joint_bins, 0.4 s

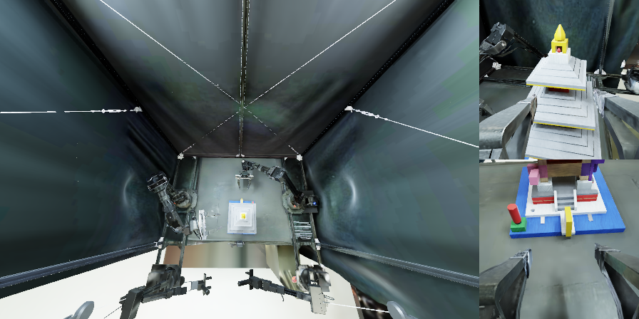R joints -35 45 -18 -126 -106 51, 96 -35 94, -93 3 -37, 3 100 0, 63. L joints -57 -20 28 92 67 -102, -166 119 382, 18 -98 -4, -98 -18 4, 60. Camera -180 15 1234, 43 -1 -90, 1 -100 1

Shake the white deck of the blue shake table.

done
